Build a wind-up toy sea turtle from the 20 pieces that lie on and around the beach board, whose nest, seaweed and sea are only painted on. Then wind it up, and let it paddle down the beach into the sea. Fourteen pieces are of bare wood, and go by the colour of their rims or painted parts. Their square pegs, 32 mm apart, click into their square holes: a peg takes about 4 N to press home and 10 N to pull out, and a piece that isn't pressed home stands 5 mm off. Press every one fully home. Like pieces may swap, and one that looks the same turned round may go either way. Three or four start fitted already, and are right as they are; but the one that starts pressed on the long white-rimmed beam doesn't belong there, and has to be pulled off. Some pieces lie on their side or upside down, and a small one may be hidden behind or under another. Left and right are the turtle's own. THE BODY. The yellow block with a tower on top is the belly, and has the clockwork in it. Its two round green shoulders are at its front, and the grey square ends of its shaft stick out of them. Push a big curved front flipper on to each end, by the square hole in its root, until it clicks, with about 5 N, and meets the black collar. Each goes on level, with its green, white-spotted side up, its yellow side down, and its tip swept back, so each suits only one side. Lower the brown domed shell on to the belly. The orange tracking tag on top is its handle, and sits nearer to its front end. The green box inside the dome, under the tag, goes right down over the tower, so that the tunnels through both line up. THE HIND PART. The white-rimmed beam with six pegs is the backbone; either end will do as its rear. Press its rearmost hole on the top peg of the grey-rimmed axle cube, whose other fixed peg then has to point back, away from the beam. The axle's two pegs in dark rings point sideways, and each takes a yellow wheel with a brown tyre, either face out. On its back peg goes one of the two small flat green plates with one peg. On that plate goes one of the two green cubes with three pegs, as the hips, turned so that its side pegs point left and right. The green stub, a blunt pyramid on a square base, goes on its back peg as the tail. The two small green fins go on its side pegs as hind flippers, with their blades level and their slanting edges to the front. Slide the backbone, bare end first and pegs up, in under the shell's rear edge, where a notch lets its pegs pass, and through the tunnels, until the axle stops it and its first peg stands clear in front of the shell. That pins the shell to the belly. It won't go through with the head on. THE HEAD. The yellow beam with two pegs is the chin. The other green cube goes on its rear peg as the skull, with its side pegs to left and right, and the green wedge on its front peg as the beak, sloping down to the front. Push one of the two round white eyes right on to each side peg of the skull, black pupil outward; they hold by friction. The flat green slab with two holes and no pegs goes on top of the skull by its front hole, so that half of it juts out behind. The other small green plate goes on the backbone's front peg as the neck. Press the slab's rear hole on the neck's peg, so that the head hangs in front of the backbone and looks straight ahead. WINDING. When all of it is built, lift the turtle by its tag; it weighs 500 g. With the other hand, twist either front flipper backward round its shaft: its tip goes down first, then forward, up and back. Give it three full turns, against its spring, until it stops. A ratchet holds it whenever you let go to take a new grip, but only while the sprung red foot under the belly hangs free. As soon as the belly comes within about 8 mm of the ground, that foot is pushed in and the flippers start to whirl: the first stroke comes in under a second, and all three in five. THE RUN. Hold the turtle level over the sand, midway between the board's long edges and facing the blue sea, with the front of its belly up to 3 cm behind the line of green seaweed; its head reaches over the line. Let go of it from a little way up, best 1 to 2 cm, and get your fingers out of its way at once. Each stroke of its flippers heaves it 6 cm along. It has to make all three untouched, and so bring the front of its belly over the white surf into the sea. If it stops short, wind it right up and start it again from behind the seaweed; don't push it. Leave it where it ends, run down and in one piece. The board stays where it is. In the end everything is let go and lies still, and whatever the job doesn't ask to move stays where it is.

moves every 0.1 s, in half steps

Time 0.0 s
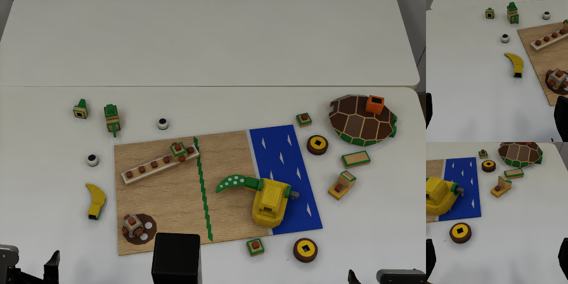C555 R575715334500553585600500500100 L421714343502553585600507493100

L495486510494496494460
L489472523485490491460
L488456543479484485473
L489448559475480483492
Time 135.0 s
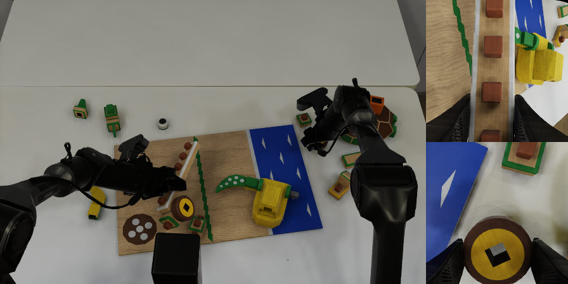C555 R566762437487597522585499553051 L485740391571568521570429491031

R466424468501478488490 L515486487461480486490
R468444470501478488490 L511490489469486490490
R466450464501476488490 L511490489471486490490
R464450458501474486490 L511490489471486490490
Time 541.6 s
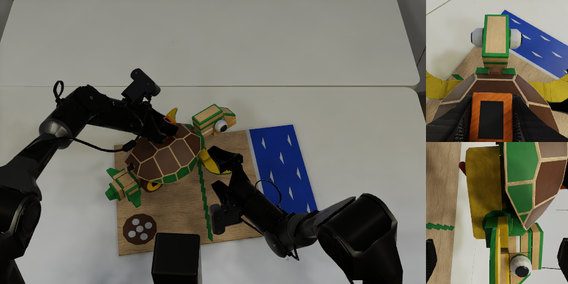C555 R502736401440518578502403524098 L481719416564569532559482421028

R500498502416522611500
R500498502414524613500
R500498502414524613500
R502498502412524613500
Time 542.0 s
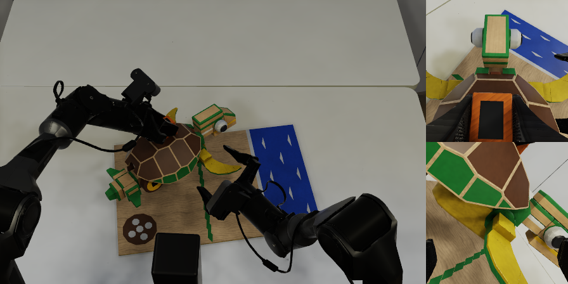C555 R502736401440518578559444558098 L481719416564569532559482421028

R502498504412524613500
R502498504414524613500
R500494504414524613500
R500494504416524613500
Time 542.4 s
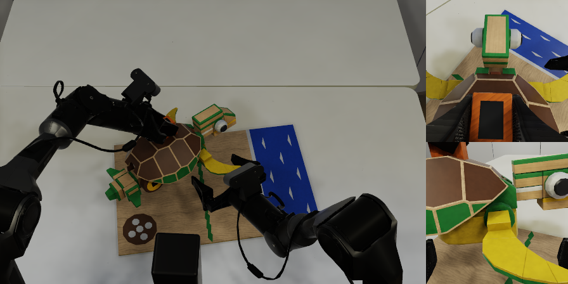C555 R502736401441519578580522556098 L481719416564569532559482421028

R500494502416524613500
R498494502416522613500
R498494502416522613500
R498492502416522611500
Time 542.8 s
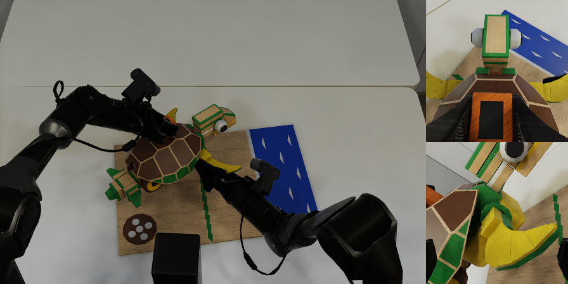C555 R502736401441519578549585517098 L481719416564569532559482421028

R500494502416522611500
R500494504444516573500
R502494506472510538500
R502494508493504510500
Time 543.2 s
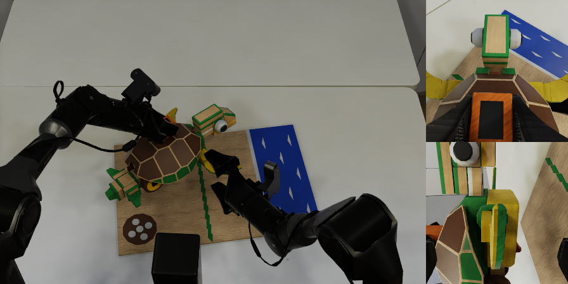C555 R502736401440520578512598484098 L481719416564569532559482421028

R502492506
R502492506
R504490504
R504490504504500500460
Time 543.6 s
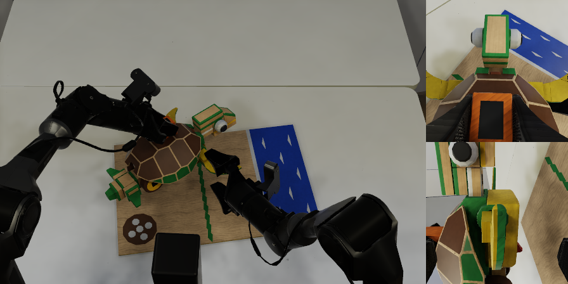C555 R502736401440520578512598484091 L481719416564569532559482421028

R502492504504500500460
R504494504504502500460
R504492504504502500460
R504492504504502500460
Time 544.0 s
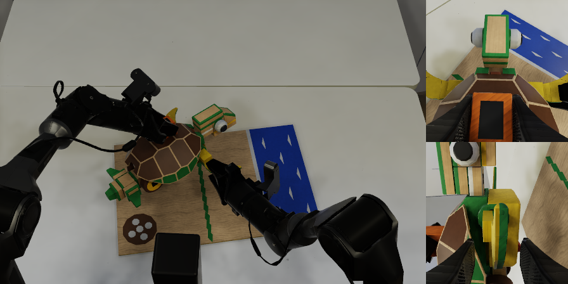C555 R502736401440520578512598484027 L481719416564569532559482421028

R504494504504502500465
R504492504504502500481
R504496504504502500495
R504498504502502500495
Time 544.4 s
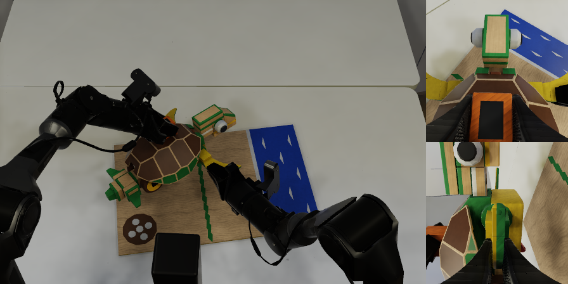C555 R502735401440519578511598484006 L481719416564569532559482421028

R504496504502502500495
R504496504530494462495
R504496504560486425495
R504498504580480397495
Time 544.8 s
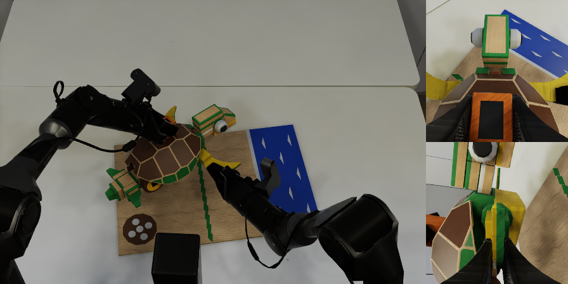C555 R502735401440519578533594502005 L481719416564569532559482421028

R504498504588478387495
R504498502592478383495
R504498502591478381495
R502498502591478381495
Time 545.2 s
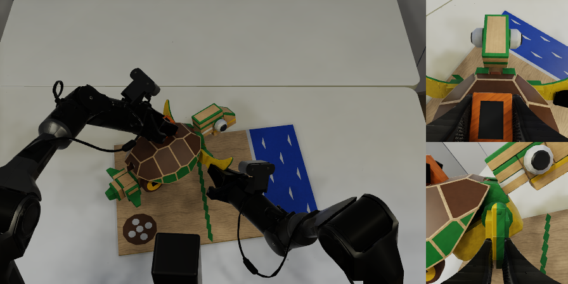C555 R502736401441519578576546546005 L481718416565569533559482421028

R502496502592476383495
R502496502592476383495
R500496502592476383495
R500496500594476383495
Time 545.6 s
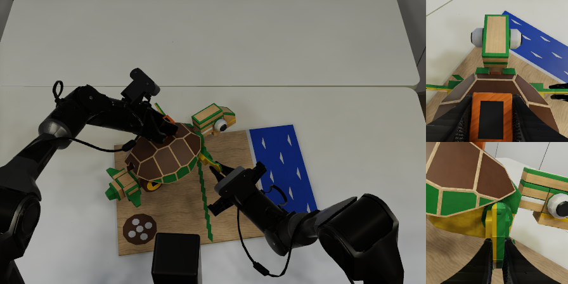C555 R503736401441519579572468562005 L481718416565569533559482421028

R500496500594476383495
R498496500592476383495
R498496498592476383495
R496498498592474383495
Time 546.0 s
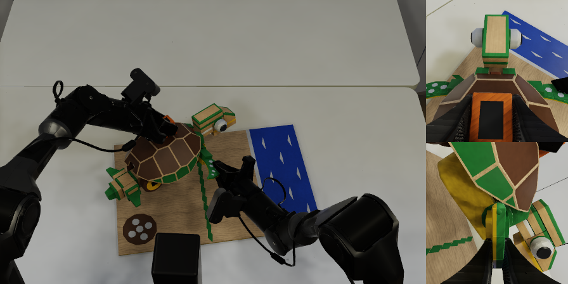C555 R503736402442519579522410538005 L481719416564569533559482421028

R496498496592474383495
R496500496564482418495
R496500496536488456495
R496502496513494483540
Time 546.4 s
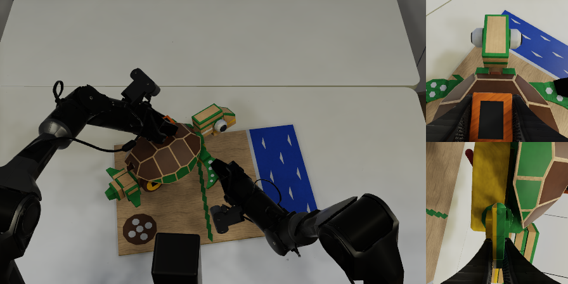C555 R503735402442518579480402508010 L481719416564569533559482421028

R496502496506496494540
R496502496504498496540
R498502498502500498540
R500502500502500498540
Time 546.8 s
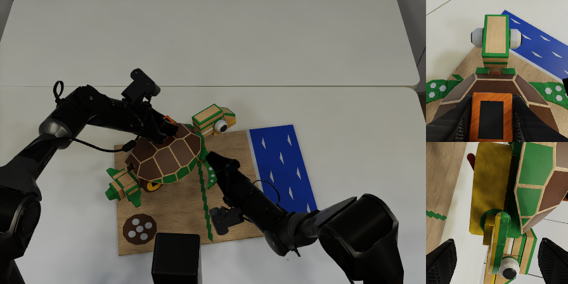C555 R502735401441518578478403506073 L481719416564569532559482421028

R502502502502500498534
R502502502502500500517
R502502500502500500506
hold
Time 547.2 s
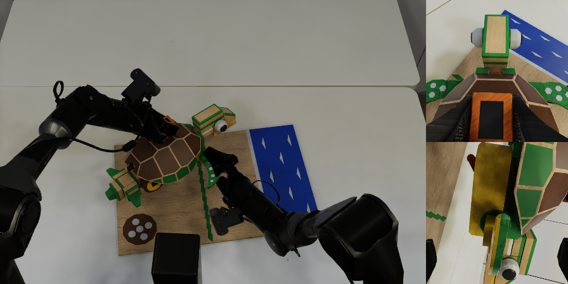C555 R502735401440518578478403506098 L481719416564569532559482421028

hold
hold
hold
hold
hold
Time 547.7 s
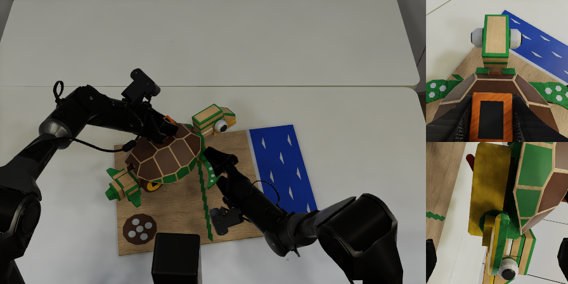C555 R502735401440517578478403505098 L481719416564569532559482421028

hold
hold
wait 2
R500500502474508532500
R500500502450514565500
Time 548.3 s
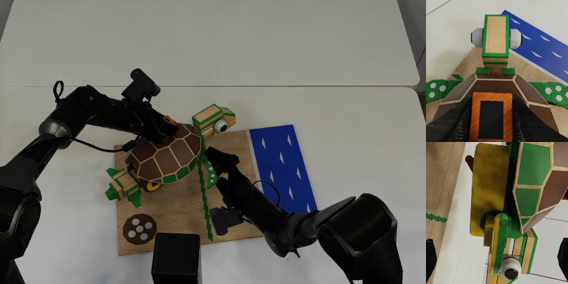C555 R502735401440517578486402511098 L481719416564569532559482421028

R500500502429518590500
R500500500423520598500
R500500500422522601500
R500500502420522603500
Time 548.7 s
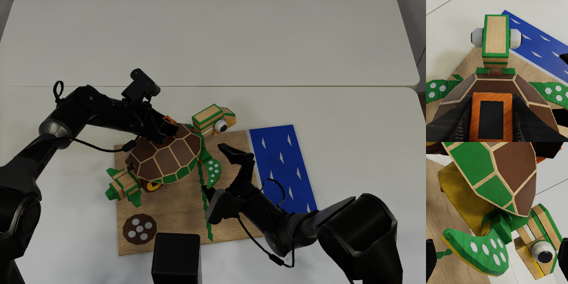C555 R502735401440517578540421547098 L481719416564569532559482421028

R500500502420522603500
R502500502420522603500
R500500502422520601500
R500498502422520601500
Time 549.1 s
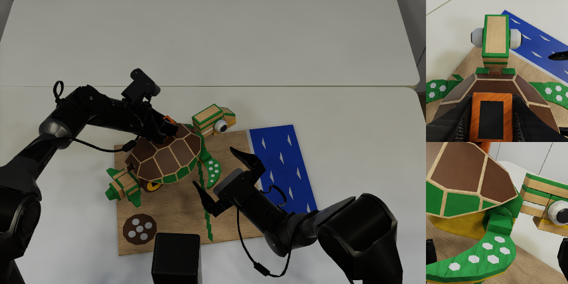C555 R502735401441518579577482562098 L481719416564569532559482421028

R500498500422520601500
R498498500422520601500
R498498500422520601500
R498496500423520600500
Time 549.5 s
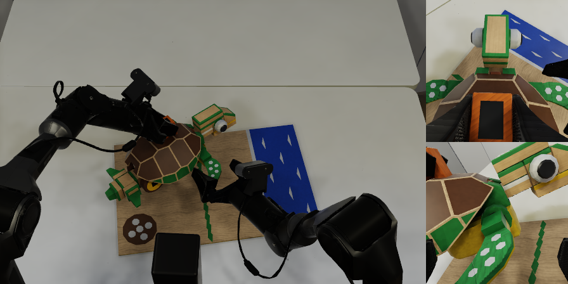C555 R502736401441518579574552543098 L481719416564569532559482421028

R498496500423520600500
R498496500423520600500
R496494500423518600500
R496494500423518600500
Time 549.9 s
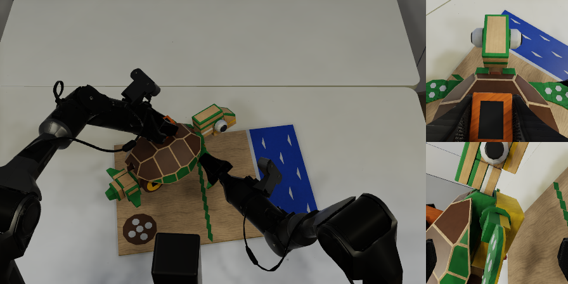C555 R502736401441519578533594502098 L481719416564569532559482421028

R498498498450512567500
R500502500474506534500
R500500500493502510500
hold
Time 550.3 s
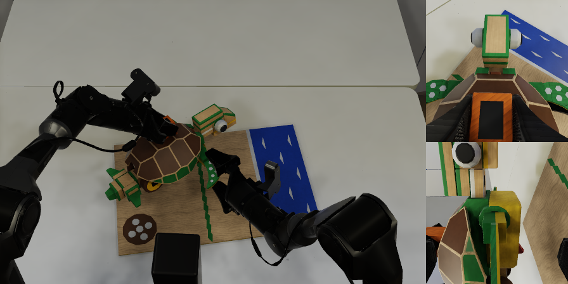C555 R502736401440519578511598485098 L481719416564569532559482421028

R502496502
R500494502
R500494502500500500460
R500496502500500500460
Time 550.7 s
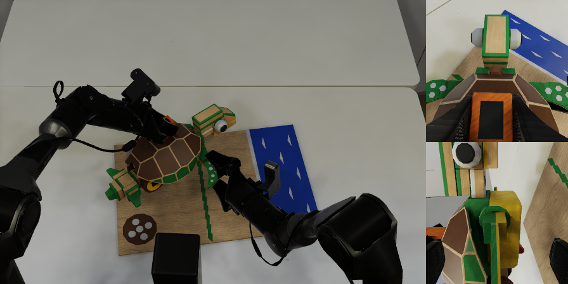C555 R502736401440519578511598485075 L481719416564569532559482421028

R502496502500500500460
R502496502502500500460
R500496502502500498460
R502494504502500498465
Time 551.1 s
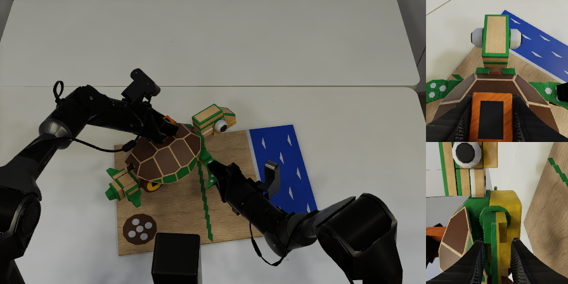C555 R502735401440518578511598485012 L481719416564569532559482421028

R502496504502500498481
R502496502500500498495
R502498502500500498495
R502498502500500498495
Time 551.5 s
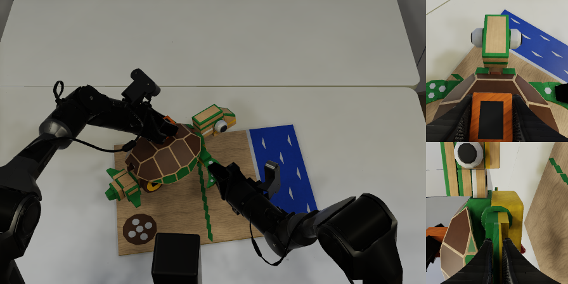C555 R502735401440518578510598485005 L481719416564569532559482421028

R502498502528494462495
R502498502556486425495
R502498502578480397495
R500498502586478385495
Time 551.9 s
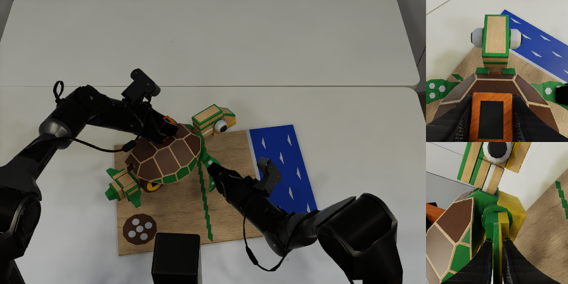C555 R502735401440518578546587515005 L481719416564569532559482421028

R500498502590478383495
R500496502590478383495
R500496502590478383495
R500496500590478383495
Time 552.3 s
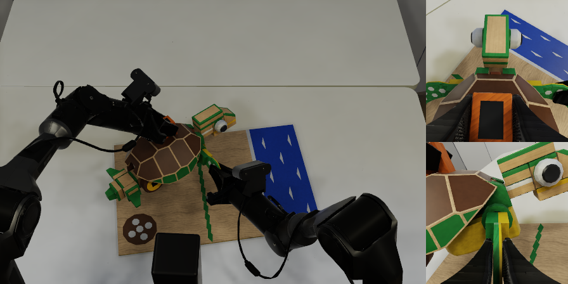C555 R502736401441518578580527554005 L481719416564569532559482421028

R498496500590478383495
R498496500590476383495
R500496502590476383495
R498496500590476383495
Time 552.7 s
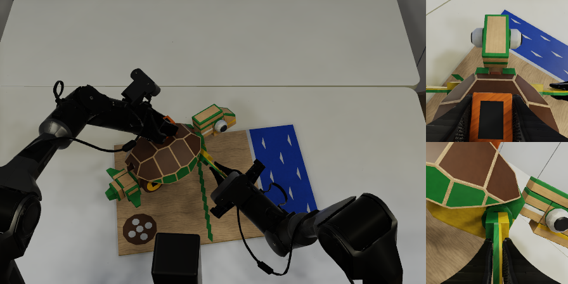C555 R503736401441518579563449559005 L481719416564569532559482421028

R496496498590476383495
R496496498590476383495
R498496498590476383495
R498498498590476383495
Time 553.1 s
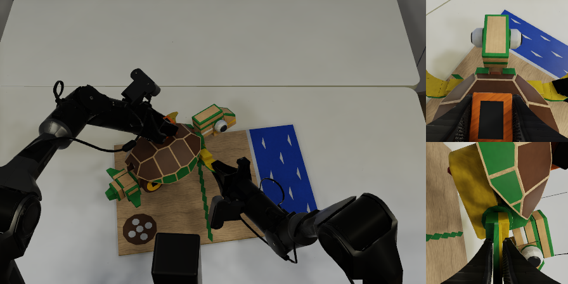C555 R503736402441518579505403526005 L481719416564569532559482421028

R496498498560484421495
R496500498532490458495
R496500498511496485540
R496500498504498494540
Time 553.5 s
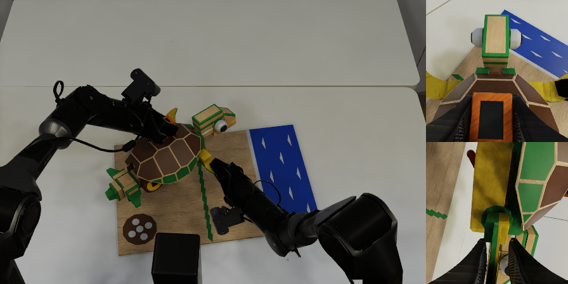C555 R503736402441518579479402506025 L481719416564569532559482421028

R496500498502498496540
R498500498500498500540
R498500498500500500540
R496500498500500500534
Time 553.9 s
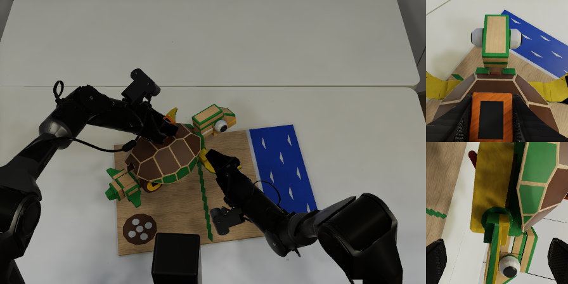C555 R503736402441518579478403505087 L481719416564569532559482421028

R498500498500500500518
R498500500500500500506
hold
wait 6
R500498500474506534500
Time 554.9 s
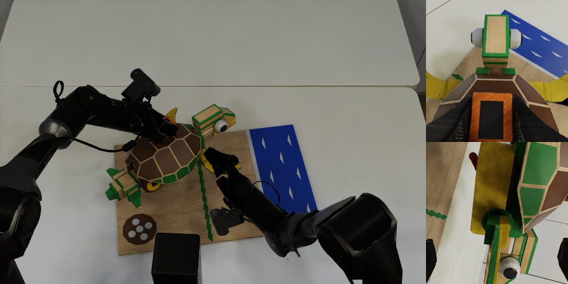C555 R503736401441518579479402506098 L481719416564569532559482421028

R500498500450512567500
R500498500431518592500
R500498500423520598500
R500500500422520601500
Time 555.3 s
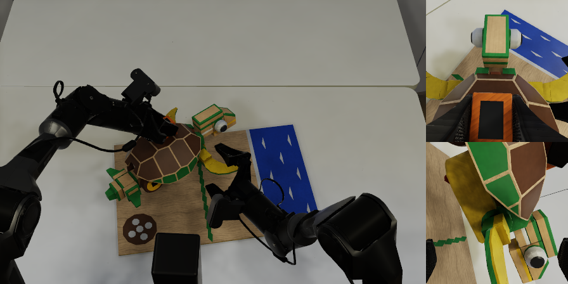C555 R502736401440517578527412540098 L481719416564569532559482421028

R502500502422520601500
R502498502422520603500
R500498502422520603500
R500498500422520601500
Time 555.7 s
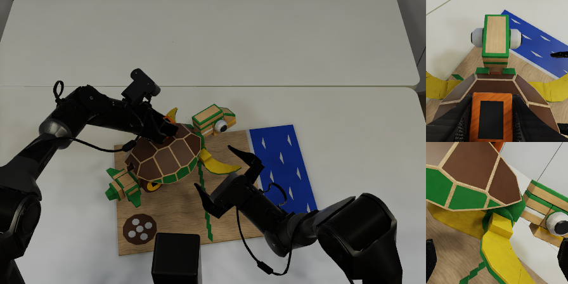C555 R502735401441517579571465561098 L481719416564569532559482421028

R500500500422520601500
R500500500422520601500
R500498500422520601500
R500498500422520601500
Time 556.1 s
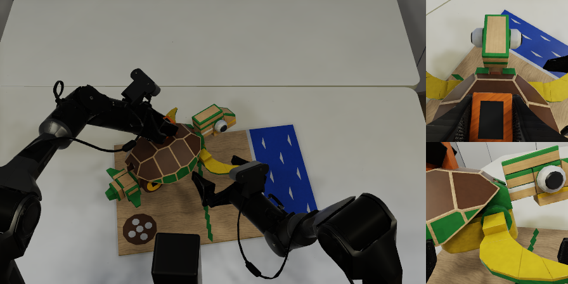C555 R502736401441518579579536550098 L481719416564569532559482421028

R500498500423520600500
R498496500423520600500
R498496500423518600500
R498496500423518600500
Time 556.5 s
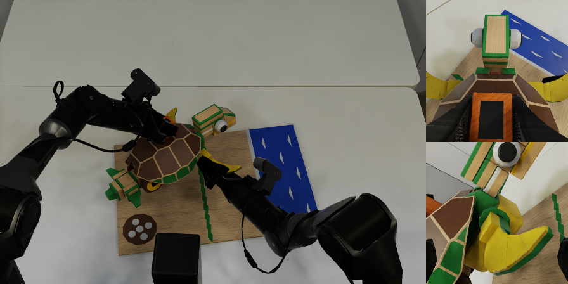C555 R503736401441518579545588513098 L481719416564569532559482421028

R498496498425518600500
R496498498452510567500
R494500496478504535500
R494500496495500512500
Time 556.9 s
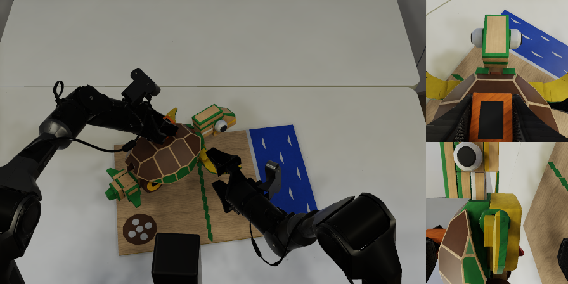C555 R502736401441518579511598486098 L481719416564569532559482421028

R496500498
R498496500
R500494500
R500494500502498500460
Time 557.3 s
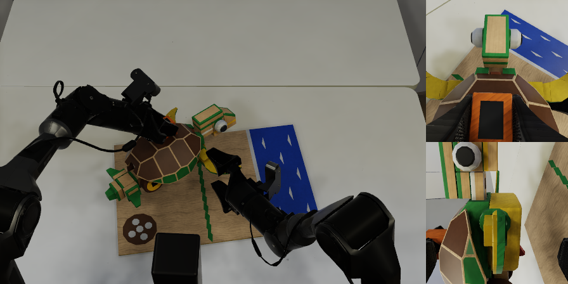C555 R502736401441517579510598486091 L481719416564569532559482421028

R498494500502498500460
R498494500502498500460
R498494500502498500460
R498494498502498500460
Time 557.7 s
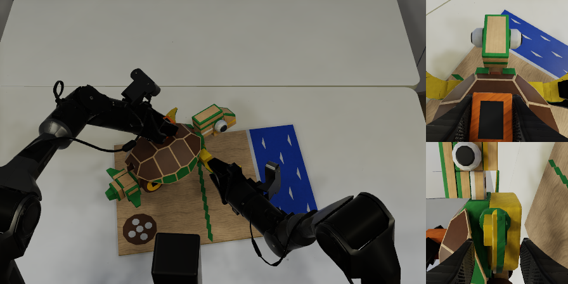C555 R502736401441517579510598486027 L481719416564569532559482421028

R498494500502498498465
R498494500502498498481
R498496498502498498495
R498498498500498498495
R498498498500498498495
R498498498526492464495
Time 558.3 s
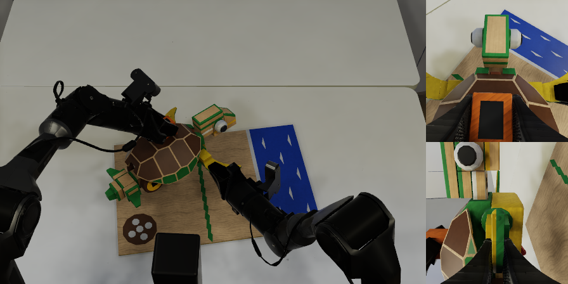C555 R502735401441517579511599487005 L481719416564569532559482421028

R498498498552486431495
R498498498573482404495
R498498500580480393495
R500498500582480391495
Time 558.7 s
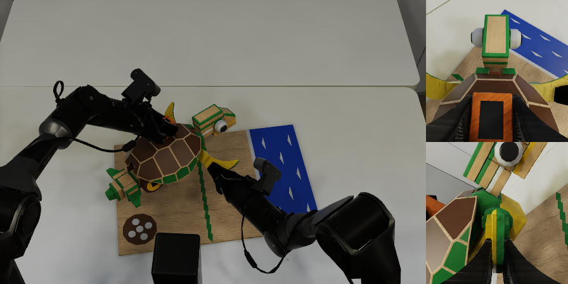C555 R502735401441517579554580524005 L481719416564569532559482421028

R500498500582480391495
R500498500582480391495
R498498500582480389495
R498498498582480389495
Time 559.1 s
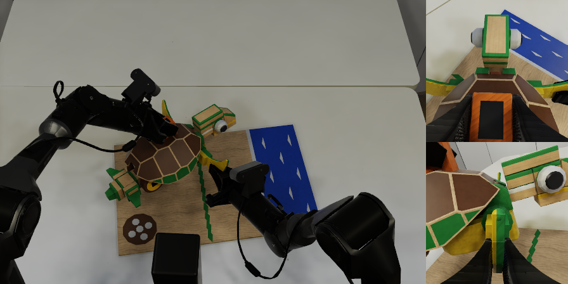C555 R502736401441517579580520556005 L481719416564569532559482421028

R500498498582480391495
R500498500582480391495
R500498500582480391495
R500498500582480391495
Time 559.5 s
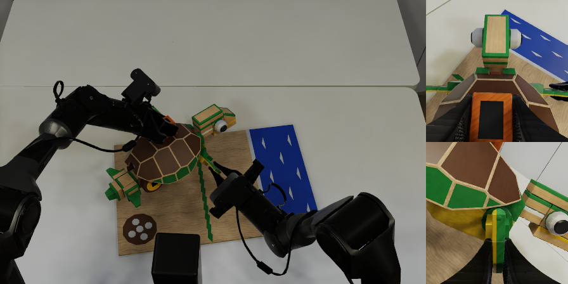C555 R502736401441517579563448558005 L481719416564569532559482421028

R498498498582480391495
R498498498582480391495
R500498500582480391495
R500498500582480393495
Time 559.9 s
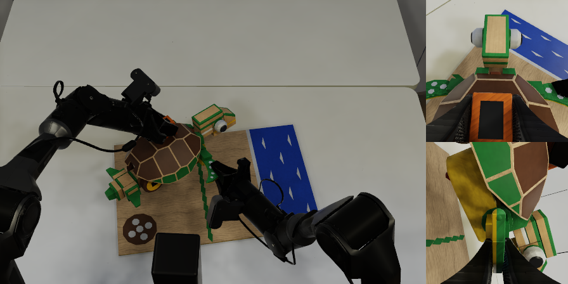C555 R502736402441517579511405528005 L481719416564569532559482421028

R500498500582480393495
R498498498556486427495
R496498498530492460495
R498498498511496485495
